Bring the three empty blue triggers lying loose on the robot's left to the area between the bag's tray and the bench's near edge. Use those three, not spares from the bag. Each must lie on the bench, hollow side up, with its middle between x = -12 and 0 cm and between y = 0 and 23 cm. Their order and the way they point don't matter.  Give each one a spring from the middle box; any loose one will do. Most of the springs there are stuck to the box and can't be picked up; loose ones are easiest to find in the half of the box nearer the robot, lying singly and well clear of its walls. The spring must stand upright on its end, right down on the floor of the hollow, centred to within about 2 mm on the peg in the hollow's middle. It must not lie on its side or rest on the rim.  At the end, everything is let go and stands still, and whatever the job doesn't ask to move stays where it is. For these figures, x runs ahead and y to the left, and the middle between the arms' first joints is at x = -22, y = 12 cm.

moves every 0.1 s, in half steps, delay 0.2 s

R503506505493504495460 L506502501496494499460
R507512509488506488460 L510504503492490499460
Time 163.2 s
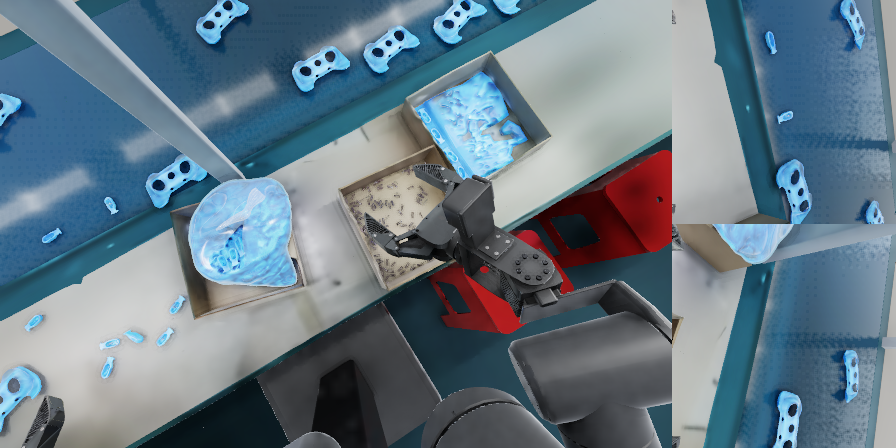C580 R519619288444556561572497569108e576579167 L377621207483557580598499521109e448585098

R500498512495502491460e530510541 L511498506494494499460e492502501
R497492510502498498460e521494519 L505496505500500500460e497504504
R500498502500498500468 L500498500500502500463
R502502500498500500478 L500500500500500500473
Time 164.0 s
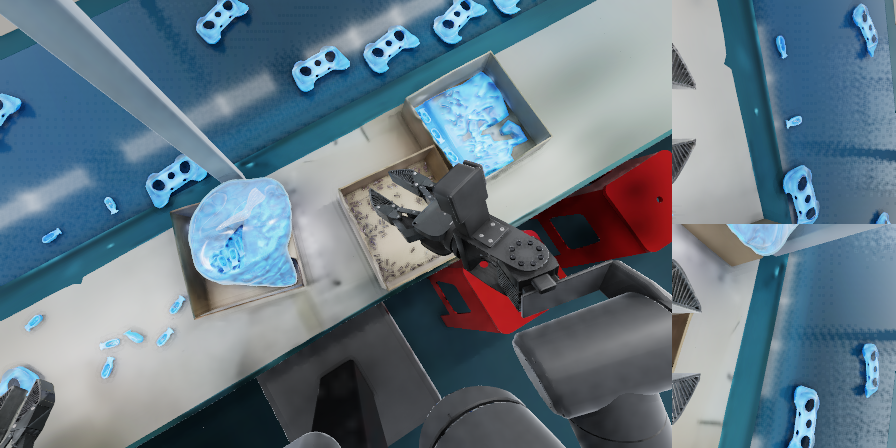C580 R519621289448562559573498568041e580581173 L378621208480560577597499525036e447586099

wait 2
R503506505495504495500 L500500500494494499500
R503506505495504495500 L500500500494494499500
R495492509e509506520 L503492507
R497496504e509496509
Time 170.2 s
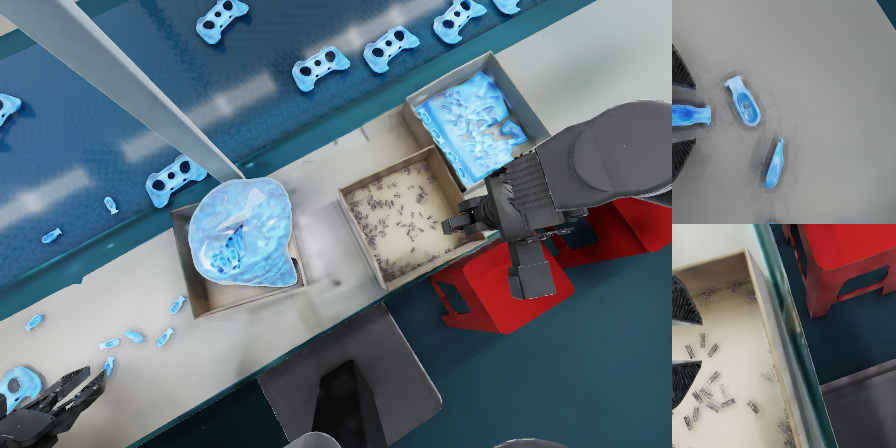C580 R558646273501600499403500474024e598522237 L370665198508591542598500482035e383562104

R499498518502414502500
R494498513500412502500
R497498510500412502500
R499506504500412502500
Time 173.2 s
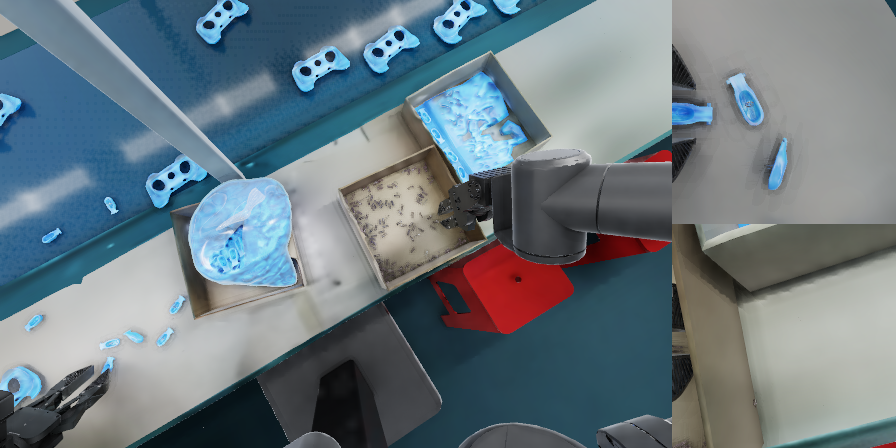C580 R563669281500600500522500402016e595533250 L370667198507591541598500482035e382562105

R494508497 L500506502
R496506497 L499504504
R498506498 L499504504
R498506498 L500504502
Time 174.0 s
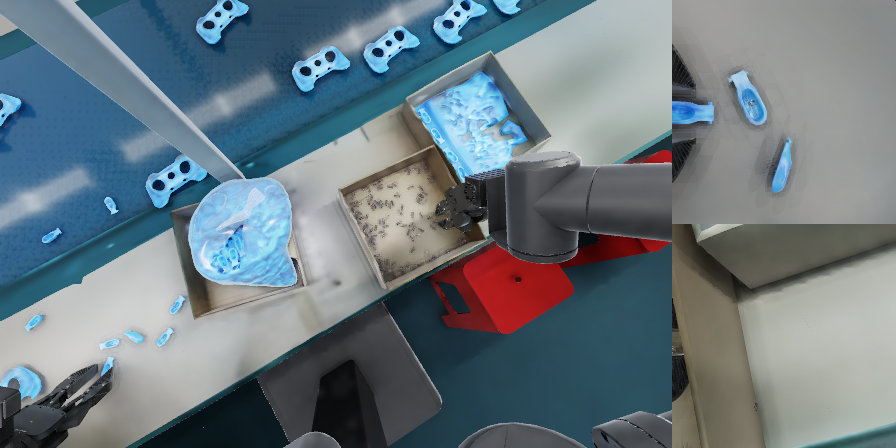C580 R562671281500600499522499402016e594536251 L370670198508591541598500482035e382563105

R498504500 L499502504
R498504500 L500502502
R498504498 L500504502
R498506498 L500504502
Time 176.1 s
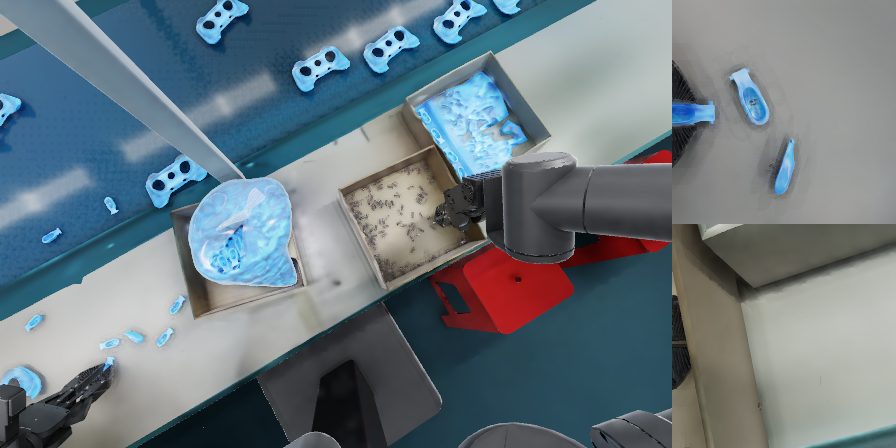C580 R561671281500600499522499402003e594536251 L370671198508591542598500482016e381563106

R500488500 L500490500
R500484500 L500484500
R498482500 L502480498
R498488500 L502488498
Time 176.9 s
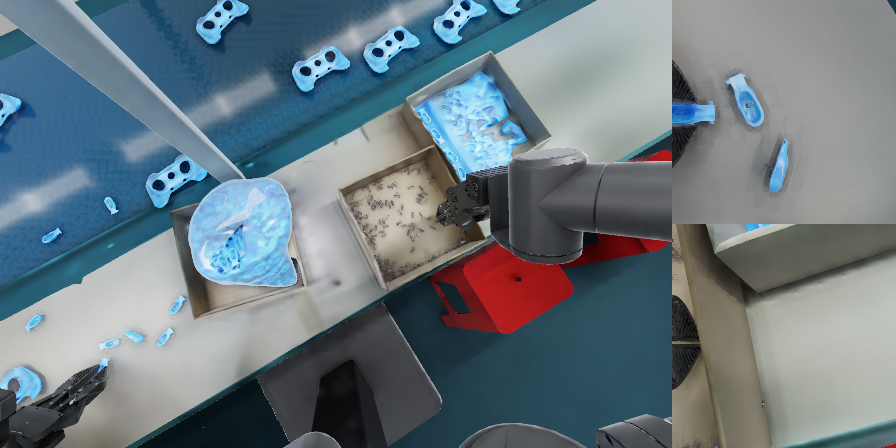C580 R561668281500600499522499402003e595533250 L370668198508591542598500482016e382562105

R500466500 L506480499
R496452499503526496498 L520468503500506500490
R489448494503552492498 L532462503500508500490
R477448494502566488498 L560470505500514500490
R474450498500574486498 L582480506500518500490
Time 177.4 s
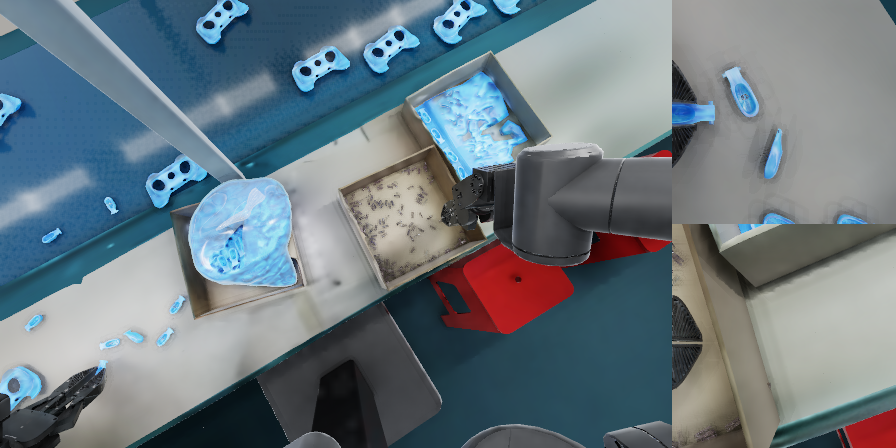C580 R562661279502600498508498400003e595531248 L373664198509591541598500479016e383561104

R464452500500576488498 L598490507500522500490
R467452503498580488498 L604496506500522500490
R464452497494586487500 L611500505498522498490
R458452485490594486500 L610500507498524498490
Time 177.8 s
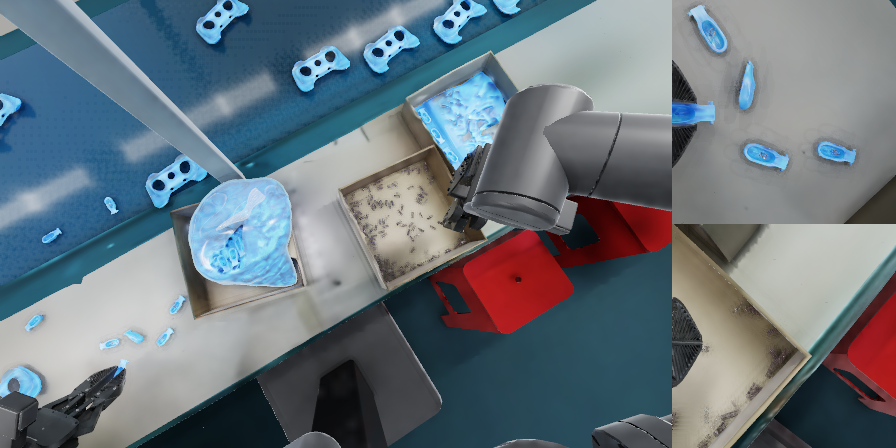C580 R558653276511599494458499409000e594536251 L388660200513591540595501468016e382560104

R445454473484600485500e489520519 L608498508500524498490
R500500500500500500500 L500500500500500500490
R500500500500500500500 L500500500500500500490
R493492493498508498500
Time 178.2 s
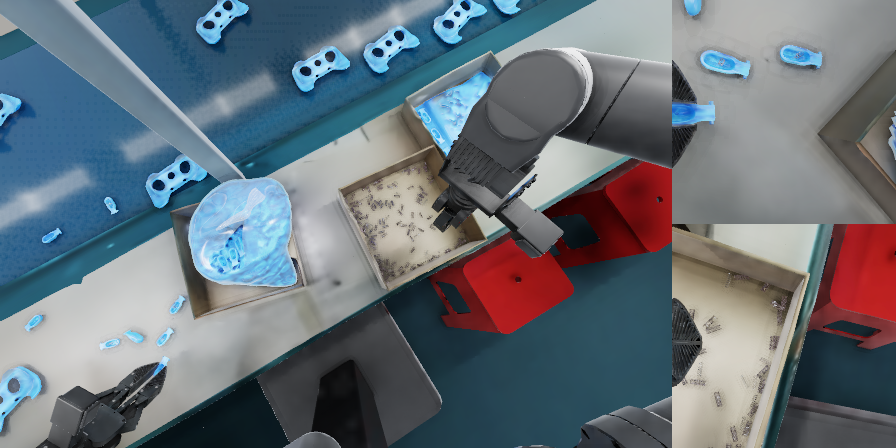C580 R553648274511599487428499431000e593539254 L407660201519591538589500455016e377560109

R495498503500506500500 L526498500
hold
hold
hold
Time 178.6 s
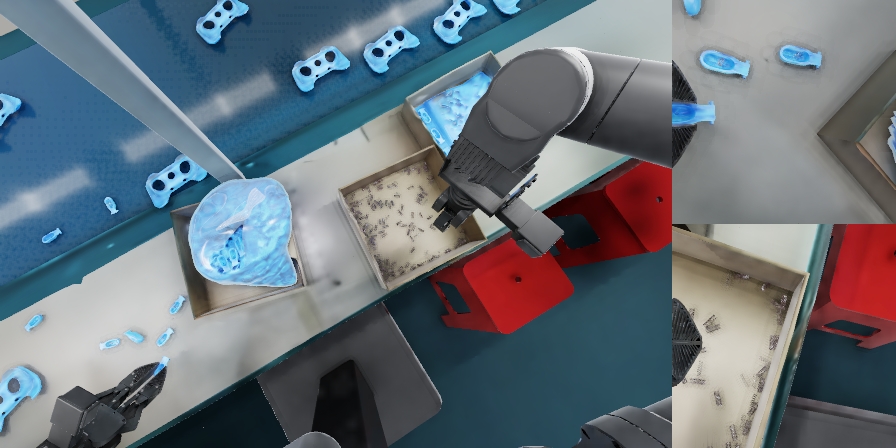C580 R552647273511598486426499432000e593539254 L407660201519591538589501455016e377560109

R504510503502492500524
R508518503504482503524
R512534504505462507520
R517546507507444509508
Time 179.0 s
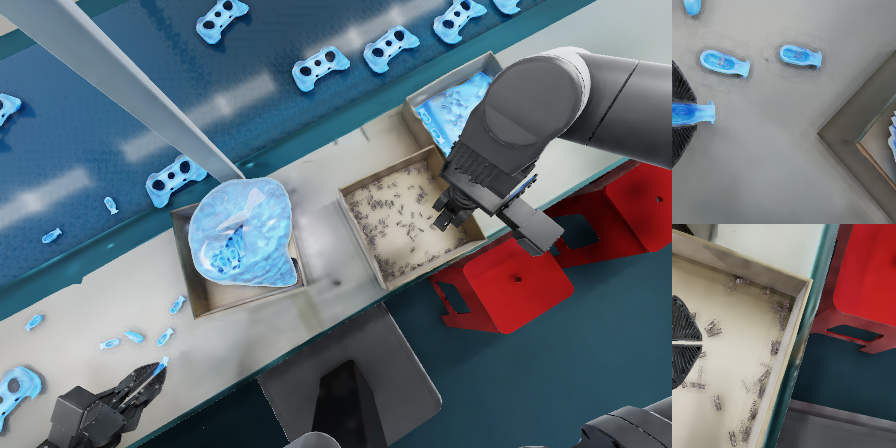C580 R553649274511599488429499429009e593539253 L407660201519591538589500455016e377560109

R520550503507440509500
R515534492501460506500
R520540489499454508500
R522546503502446510500
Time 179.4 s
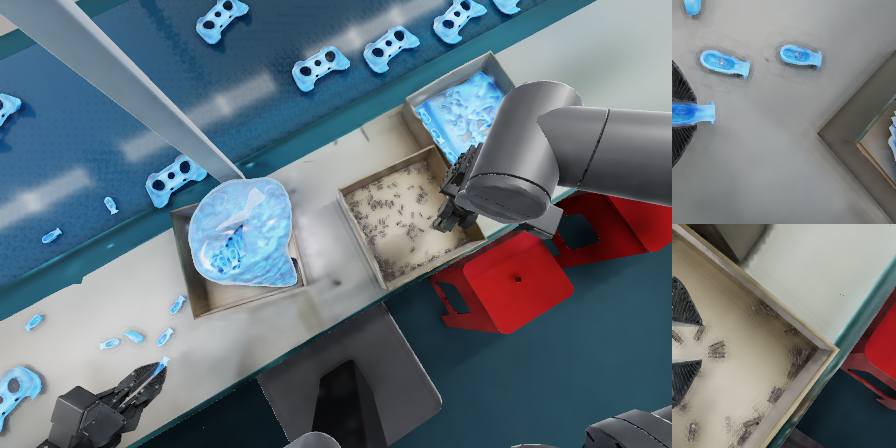C580 R556657277508600497459500409023e594538251 L407660201519591538589500455016e376560109

R528550488499446508500
R525538484497464506500
R520524489498478502500
R515510496500490500500
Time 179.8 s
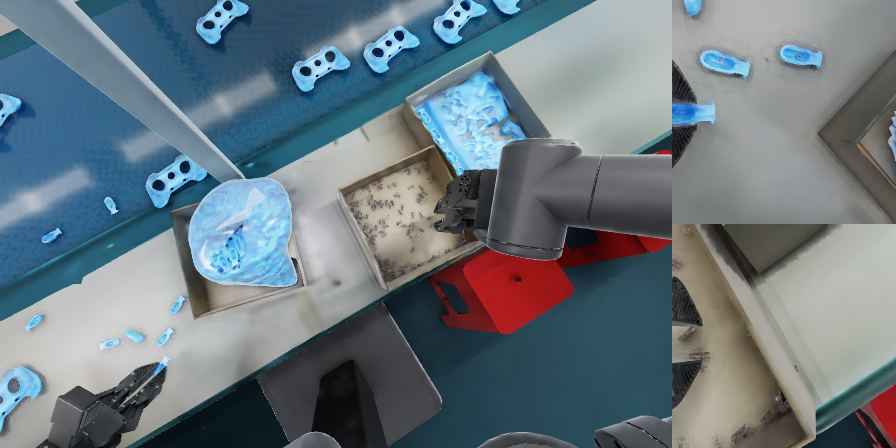C580 R558665279500600501493501400023e595535249 L407660201519591538589500455016e376560109

R509504495
R507502497
R504502499
R504500499
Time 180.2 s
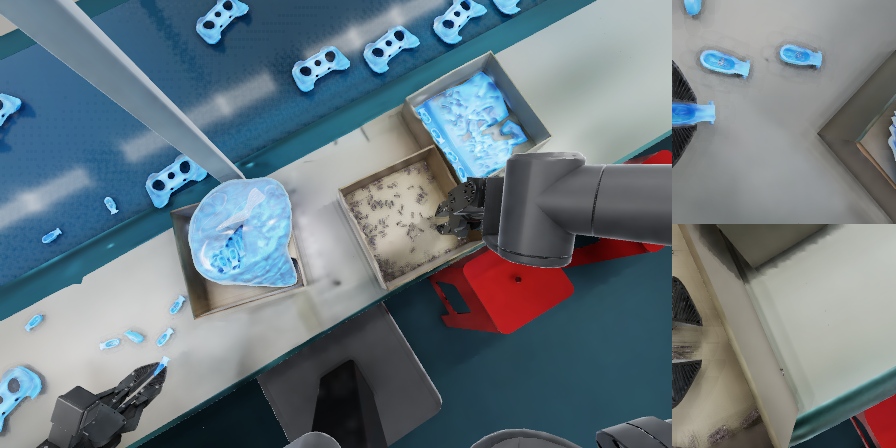C580 R560667278500600501500501400023e595535249 L407660201519591538589500455016e376560109

R504500499
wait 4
R500484500500500500516
R500466500500500500516
R488436502500500500512
R477414505500500500505
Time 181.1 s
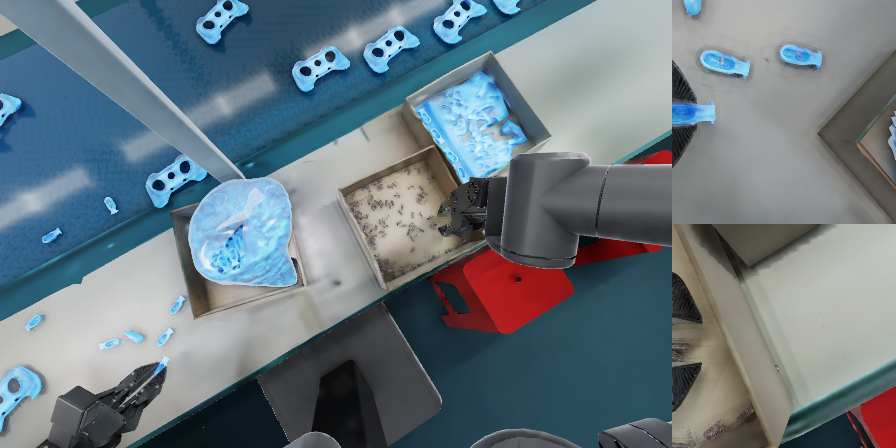C580 R561666277500600500500500400031e596533248 L407660201519591538589500455016e376560109

R430418507
R390430507
R352448504501496504500
R347460509503496505500
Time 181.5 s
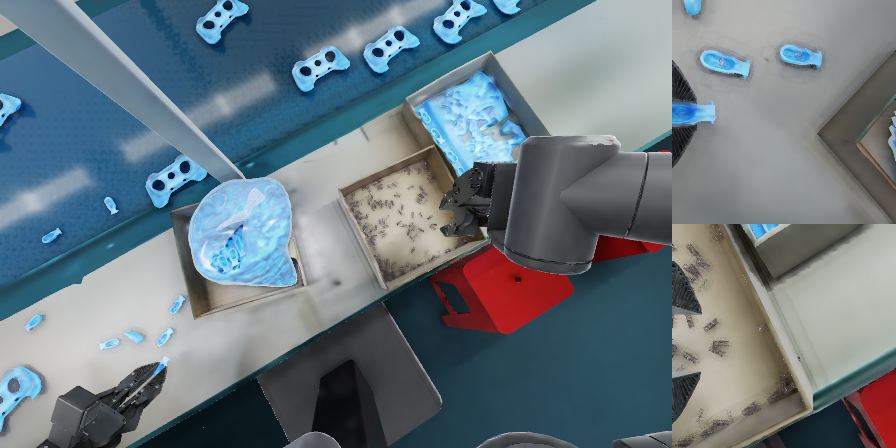C580 R554651277502600499498499400039e595530247 L407660201519591538589500455016e376560109

R359468509503496505500
R379472510503496505500
R415480511503496505500
R442486509
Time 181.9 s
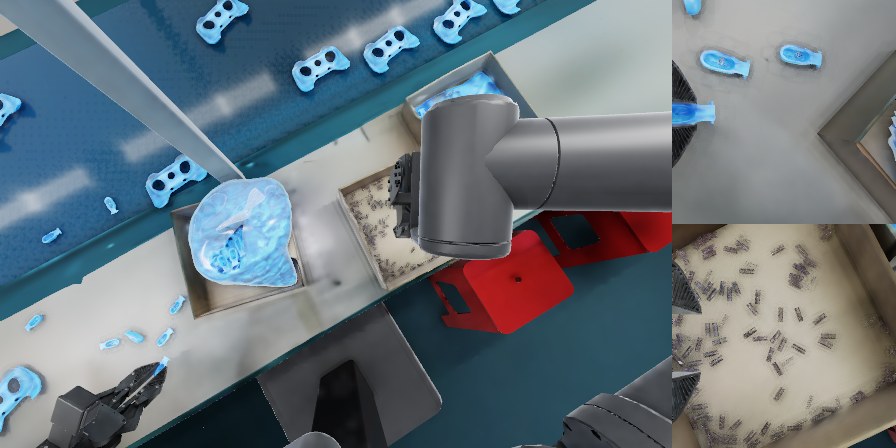C580 R528644276502600499498499400039e588546261 L407660201519591538589500455016e376560109

R473492504
R487496504
hold
hold
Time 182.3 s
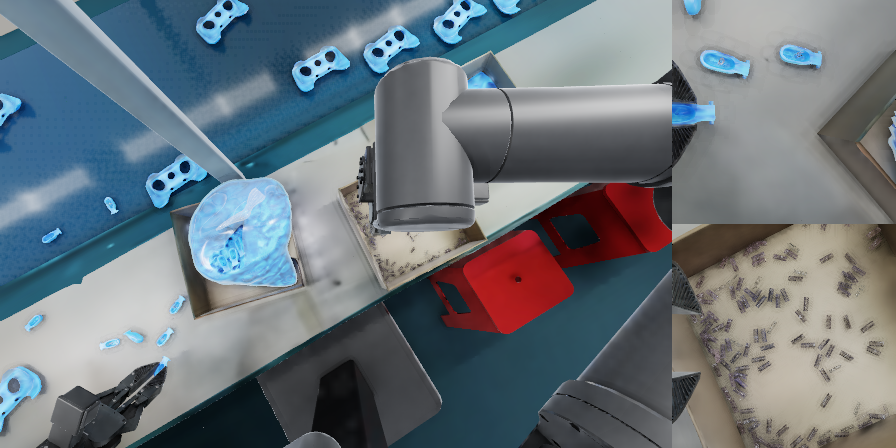C580 R519642277500600500500500400039e580552268 L407660201519591538589500455016e376560109

hold
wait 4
R510506500500500500484
R522514499500500500484
R555530498500500500488
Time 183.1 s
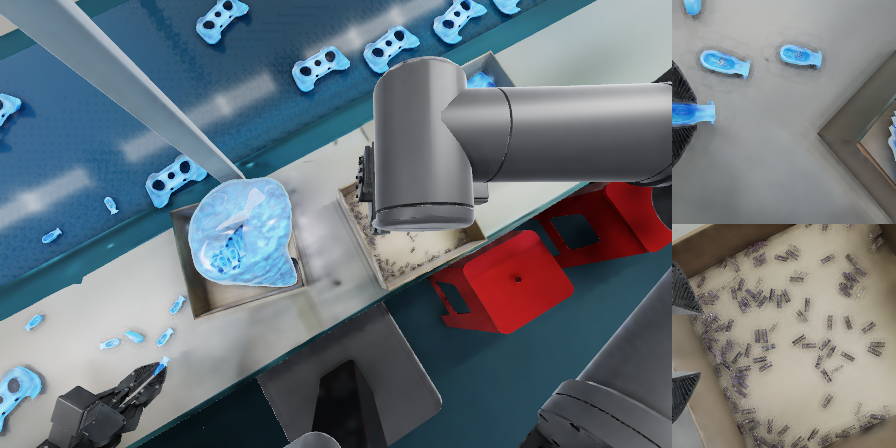C580 R518642277500600500500500400038e581551267 L407660201519591538589500455016e376560109

R578544496
R605558490
R615568487
R623570487495502495500
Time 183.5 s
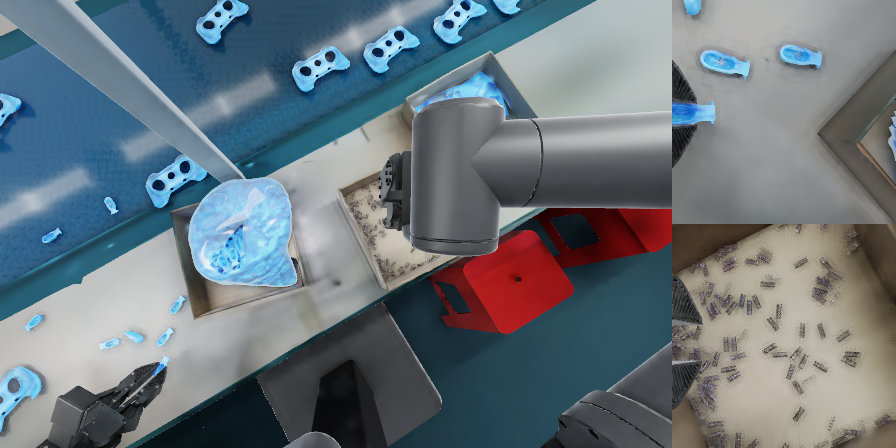C580 R528648279498600502501502400025e588546260 L407660201519591538589500455016e376560109

R621566486495502495500
R603554489
R589546489
R560532493
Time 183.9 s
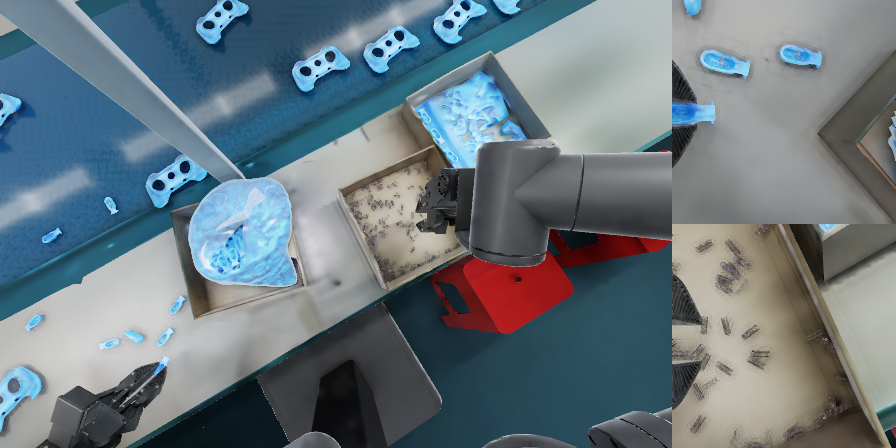C580 R549661279498600500501500400025e594537251 L407660201519591538589500455016e376560109

R541520494
R519508497e505504491
R510502498e505504493
hold
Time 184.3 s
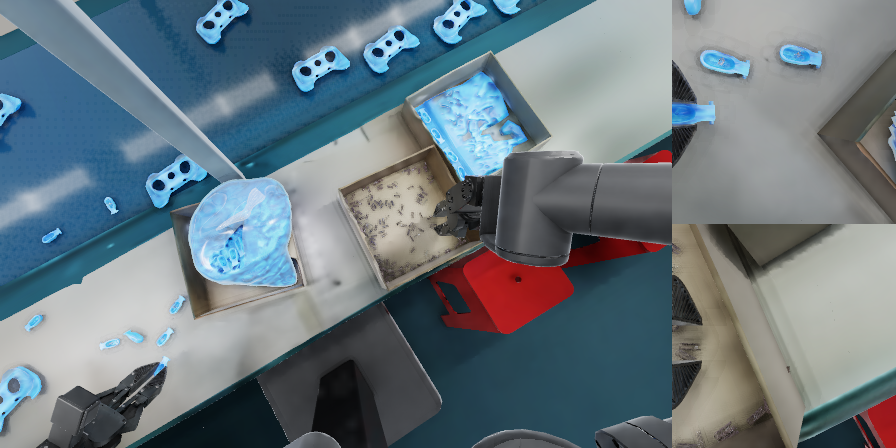C580 R559667277500600499500499400025e595535249 L407660201519591538589500455016e376560109

hold
hold
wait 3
R501504504502500500487
R505508505502500500487
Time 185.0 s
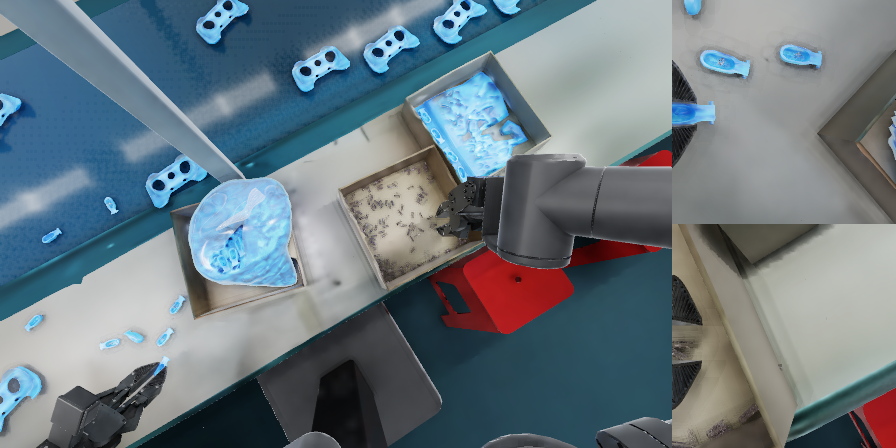C580 R560667277500600499500499400025e596535248 L407660201519591538589500455016e376560109

R508510503500500500490
R508510503
R504510503
R502512498
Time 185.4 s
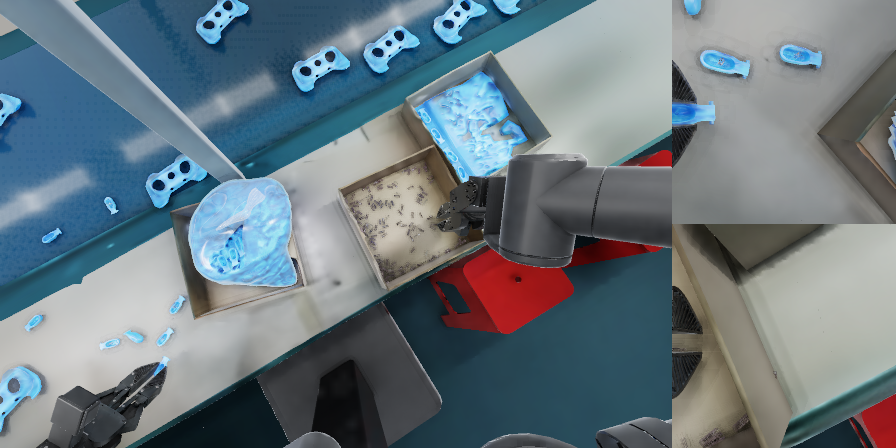C580 R561668279500600501500501400013e596536248 L407660201519591538589500455016e376560109

R498514498
R498514498
R498510498
R501508496
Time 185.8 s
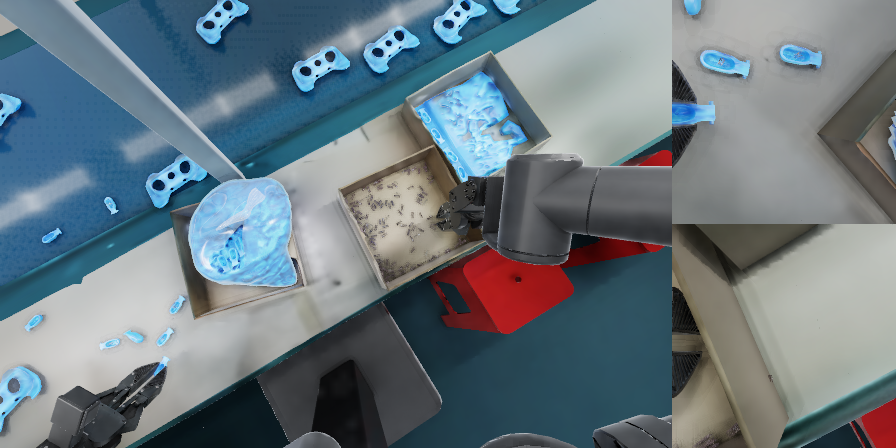C580 R561670279500600500500500400012e596537249 L407660201519591538589500455016e376560109

R500508498
R500508498
R498508498
R499508496
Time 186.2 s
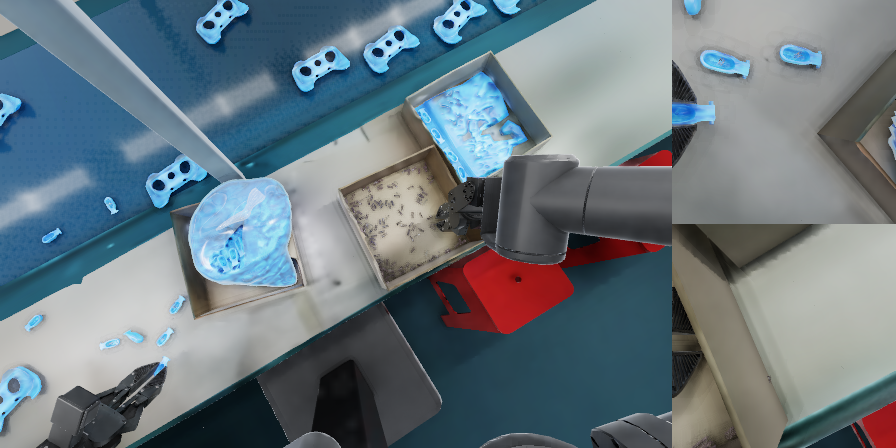C580 R561671279500600500500500400012e595538249 L407660201519591538589500455016e376560109

R499506496
R500506498
R500508498
R500508498
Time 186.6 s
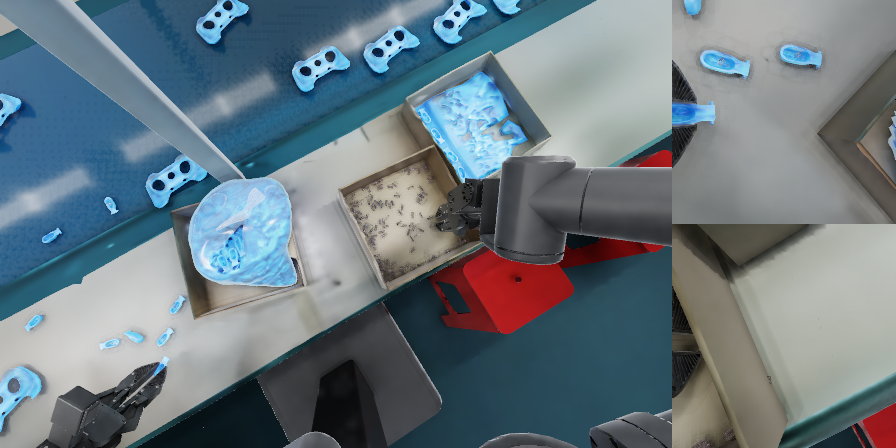C580 R561672279500600500500500400012e595538250 L407660201519591538589500455016e376560109

R500500500
hold
R500498500
hold
